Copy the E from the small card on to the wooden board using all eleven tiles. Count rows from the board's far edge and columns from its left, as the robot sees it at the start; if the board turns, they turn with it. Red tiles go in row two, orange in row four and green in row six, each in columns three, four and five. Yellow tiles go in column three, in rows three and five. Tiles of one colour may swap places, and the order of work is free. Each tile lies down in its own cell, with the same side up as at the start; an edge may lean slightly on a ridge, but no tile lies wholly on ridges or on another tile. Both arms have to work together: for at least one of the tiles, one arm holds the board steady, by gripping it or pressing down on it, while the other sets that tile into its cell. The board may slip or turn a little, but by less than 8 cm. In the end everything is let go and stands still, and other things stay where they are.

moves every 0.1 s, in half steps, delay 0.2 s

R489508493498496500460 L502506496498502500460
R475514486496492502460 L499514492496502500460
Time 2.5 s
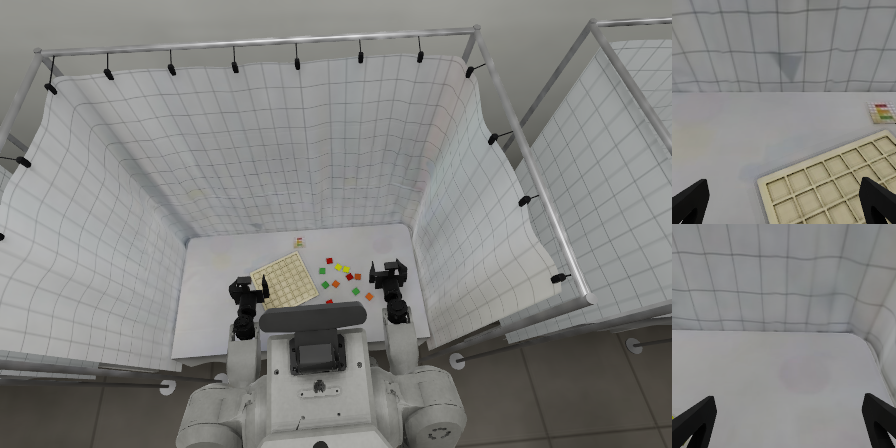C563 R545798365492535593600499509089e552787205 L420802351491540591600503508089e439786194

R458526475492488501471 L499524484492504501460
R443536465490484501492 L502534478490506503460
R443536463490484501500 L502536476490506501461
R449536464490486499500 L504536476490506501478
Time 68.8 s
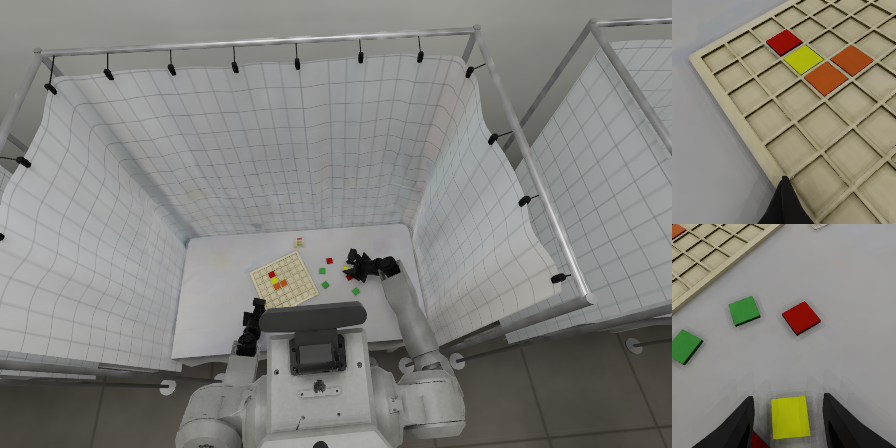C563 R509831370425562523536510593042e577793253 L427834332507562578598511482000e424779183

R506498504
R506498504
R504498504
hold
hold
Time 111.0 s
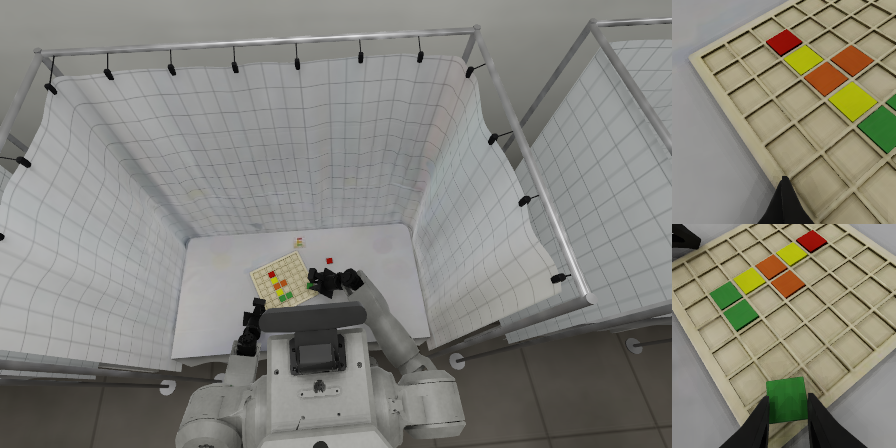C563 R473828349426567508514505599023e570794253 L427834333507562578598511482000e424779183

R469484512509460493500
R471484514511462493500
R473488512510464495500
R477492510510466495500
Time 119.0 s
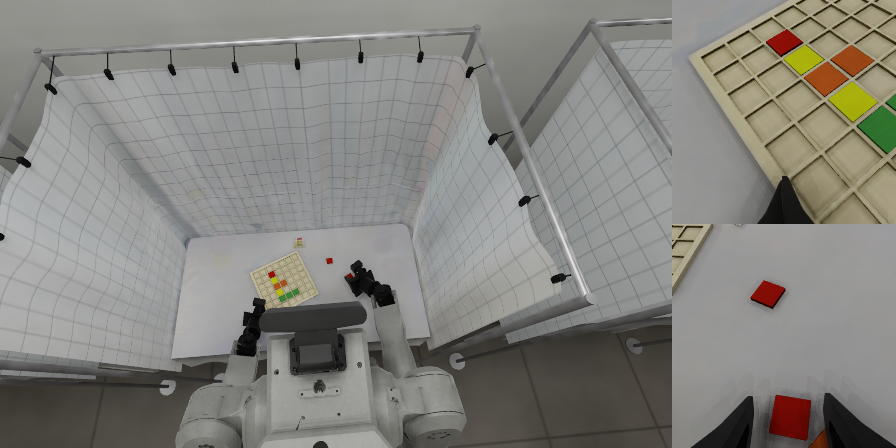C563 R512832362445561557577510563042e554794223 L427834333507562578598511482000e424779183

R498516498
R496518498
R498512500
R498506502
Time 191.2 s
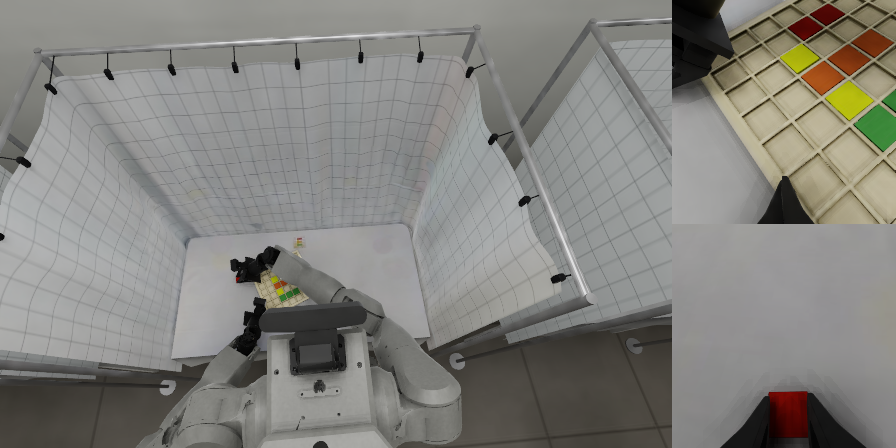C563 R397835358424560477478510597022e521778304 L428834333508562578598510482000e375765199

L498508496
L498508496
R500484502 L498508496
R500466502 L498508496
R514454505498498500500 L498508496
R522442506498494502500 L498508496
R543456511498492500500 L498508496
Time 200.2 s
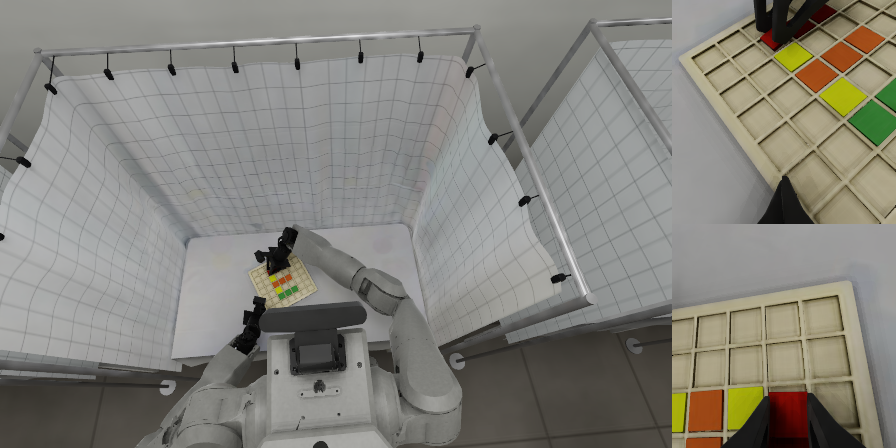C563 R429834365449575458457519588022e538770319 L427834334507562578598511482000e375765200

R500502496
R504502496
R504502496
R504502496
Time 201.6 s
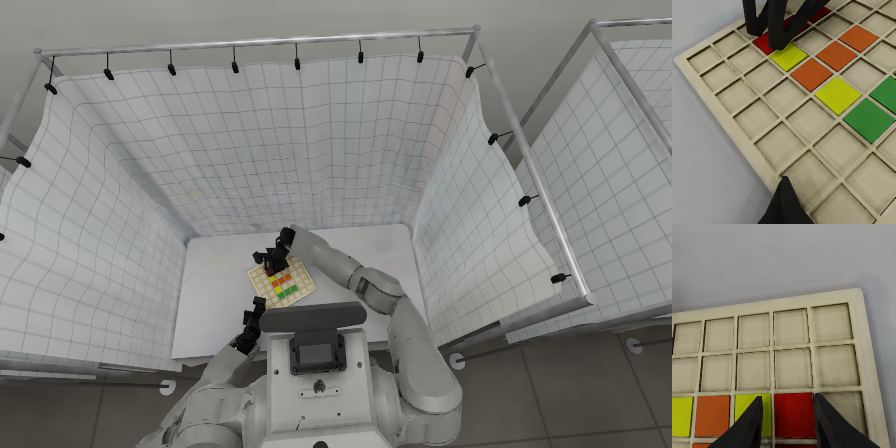C563 R428834364450574456454520586031e537770320 L428834333508562578598510482000e375765200

R518474505504520504500 L501484510
R530466504501526508540 L500464502
R541468513502530506540 L498446494
R545470516504530504540 L496430480504500500540
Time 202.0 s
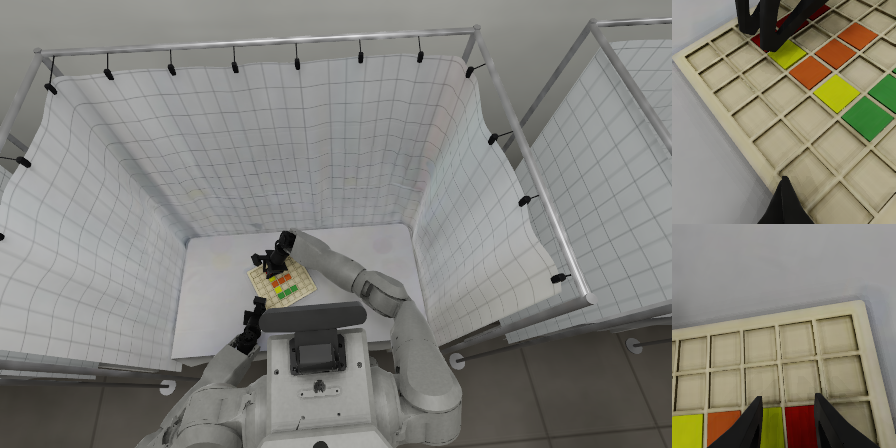C563 R428832361446575462460517590038e542772317 L428834333508564576598510482000e375765199

R537470509504528506525 L492430469502500500540
R522474506502518506513 L496452474502502500540
R522476504504518506500 L498466476502502500540
R521468508506524506500 L494464477504500502540
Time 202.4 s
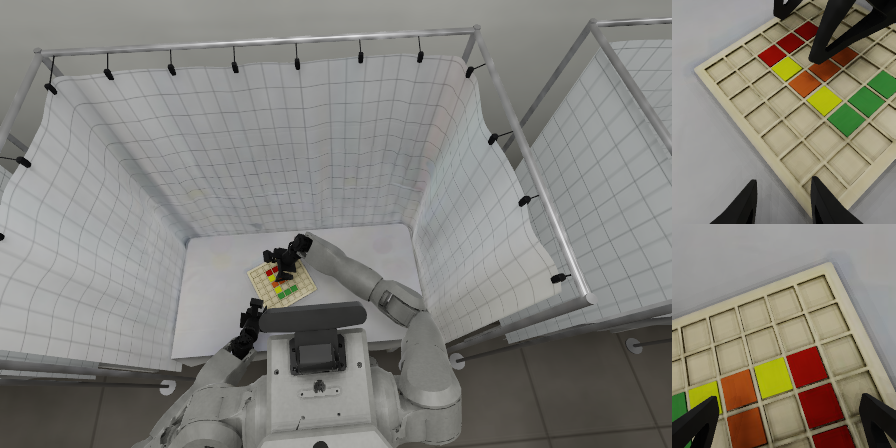C563 R437829364437574475479515597087e555777310 L428823328509564576598509481038e371759195

R530464506505528508500 L497468488504500502530
R540476507504530506500 L502482498502500500513
R542480507504530504500 L497490510
R538480503504528504500 L497488512
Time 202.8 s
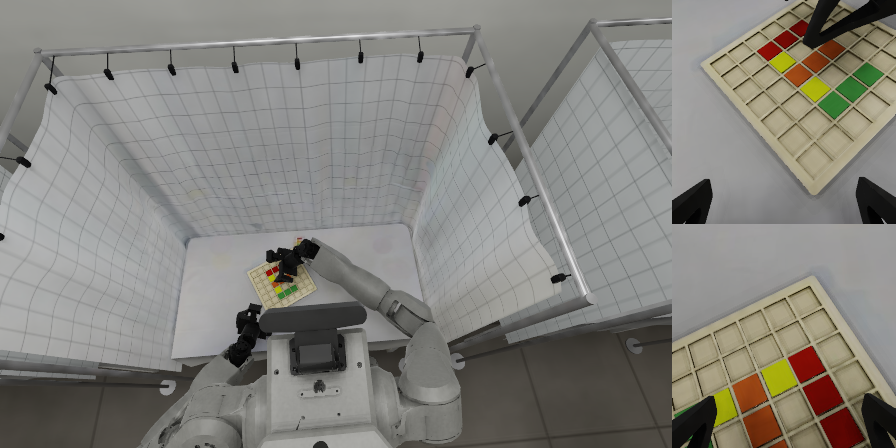C563 R439824363431571489495510599089e561782302 L428819322509565575598510481087e368754192

R532476503506528506500 L497488512
R532476505506528506500 L497488512e487494511
R532480503506528506500 L495490510e485494513
R532480503506528506500 L495492510
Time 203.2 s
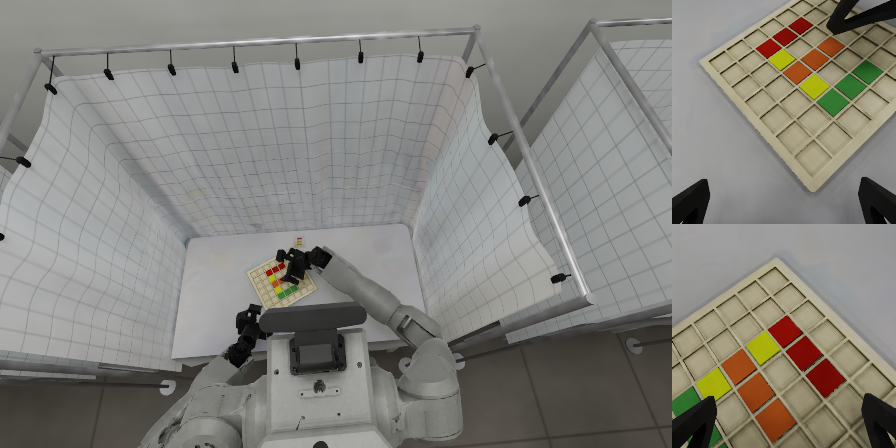C563 R447822364429570507516507599089e567787290 L428819322508565575598509481089e368754192

R532482503506528504500
R528484502506526504500
R520486502504516504500
R516488503502514502500
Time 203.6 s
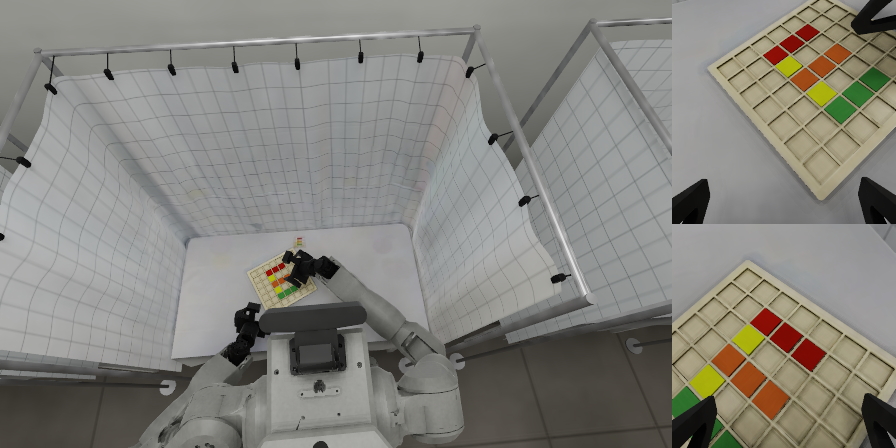C563 R453820364430567524534503594089e569791277 L427818323508564576598510482089e367753193

R517484513504516502500 Le485492511
R517476515506516504500 Le483490513
R515484507504514502500
R515488507504514502500
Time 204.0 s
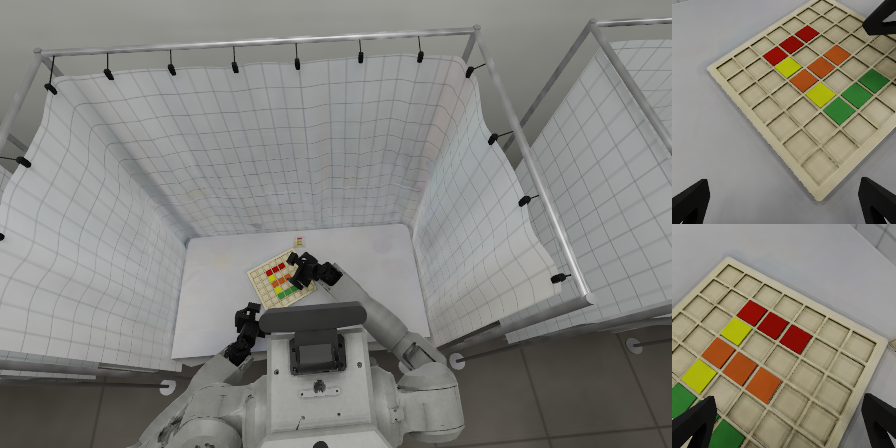C563 R456820364433566532544502590089e569793269 L427818323508564576598510482089e366753194

R515486511506514502500
R511484513504508502500
R505486510
R505484514
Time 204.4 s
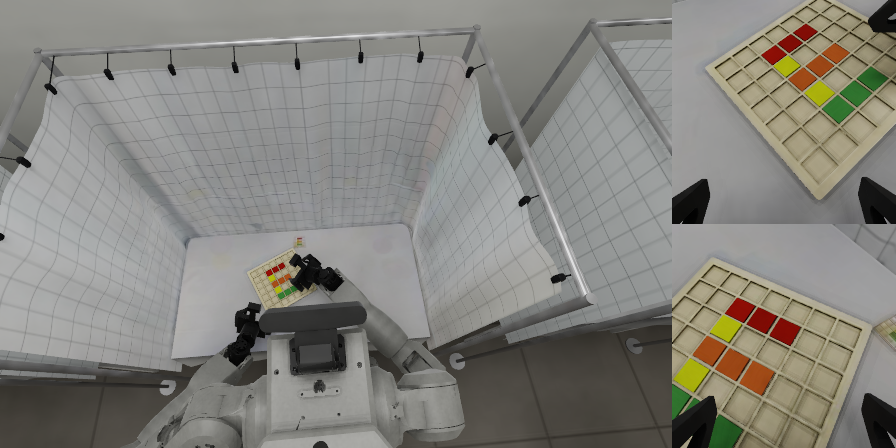C563 R459821363435566539552500585089e568794263 L427818323508564576598510481089e365752195

R505484516
R505484516
R505484516
R503486514
R501490508
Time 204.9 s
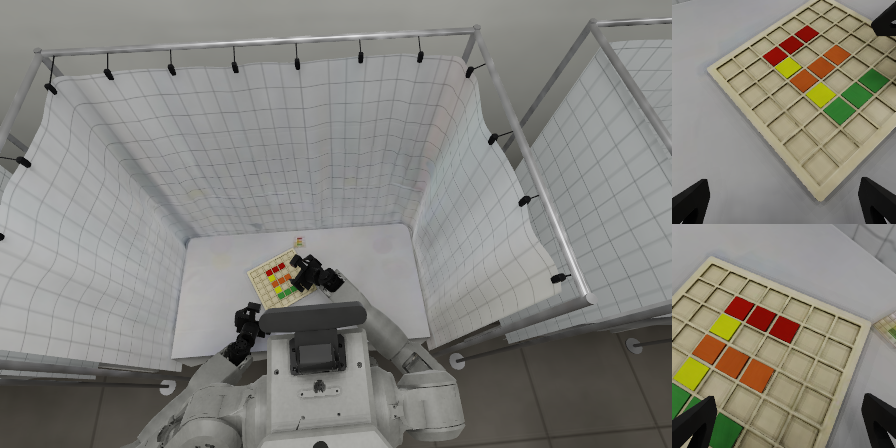C563 R459820363436565540553500585089e567794262 L427818324508564576598510482089e365752195

R502496504
hold
hold
hold
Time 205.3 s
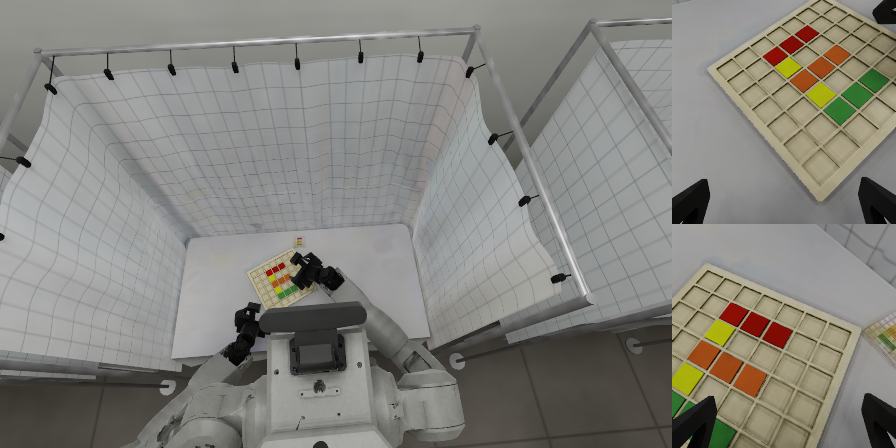C563 R460819365436565541553499585089e567794263 L427818324508564576598510482089e365752195

hold
hold
hold
hold
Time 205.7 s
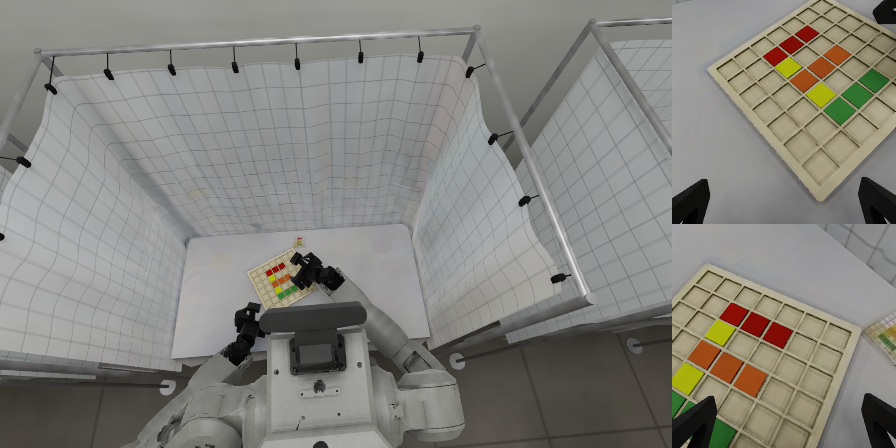C563 R460819365436565541553499585089e567794263 L427818324508564576598510482089e365752195

hold
hold
hold
hold
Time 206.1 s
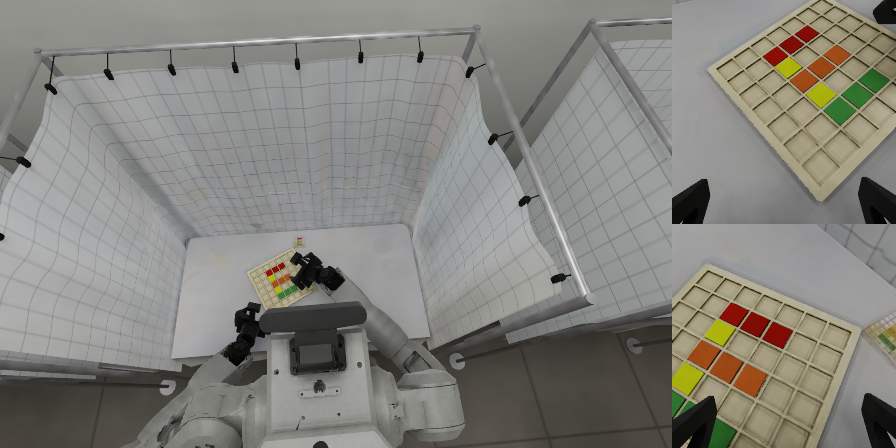C563 R460819365436565541553499585089e567794263 L427818324508564576598510482089e365752195

hold
hold
hold
hold
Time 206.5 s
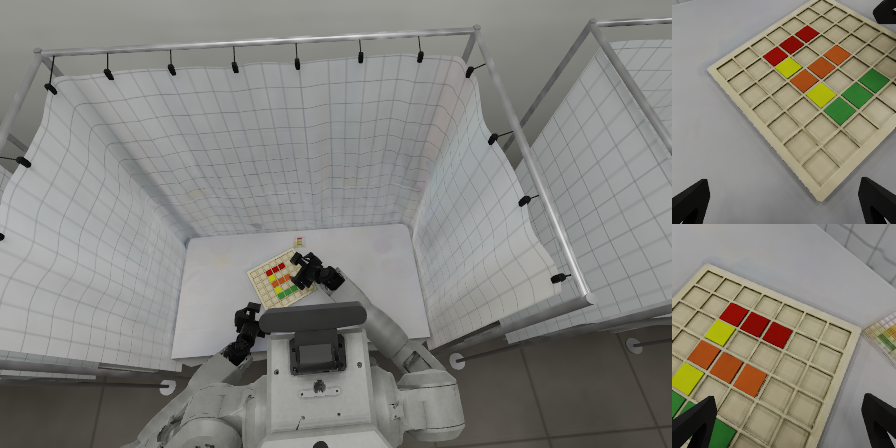C563 R460819365436565541553499585089e567794263 L427818324508564576598510482089e365752195

done
